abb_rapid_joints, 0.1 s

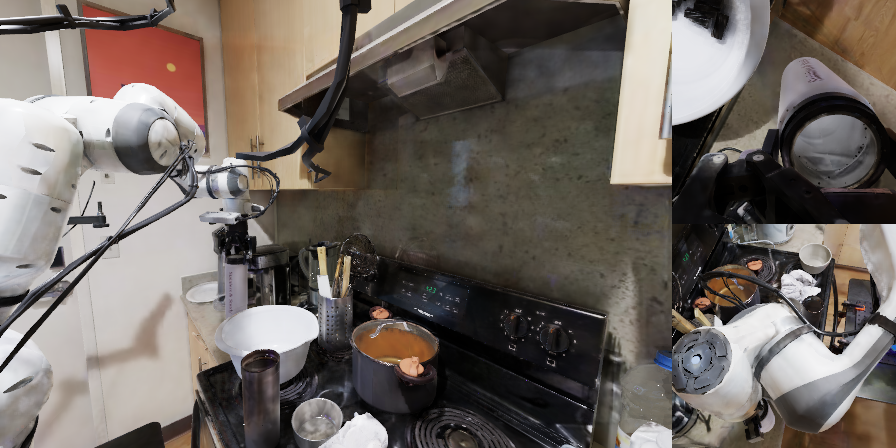R joints 28 21 18 -91 -6 110 18, 473 453 272, -4 1 -100, -48 88 2, 72. Camera 145 -452 518, 64 75 -12, 76 -65 0
MoveAbsJ [27.7,21.2,18.5,-91.1,-6.0,109.7,18.0], vmax, fine, tool0;
g_MoveTo 71.9;

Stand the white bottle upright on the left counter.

MoveAbsJ [28.6,24.3,17.1,-99.5,-9.6,122.1,20.3], vmax, fine, tool0;
g_MoveTo 31.4;
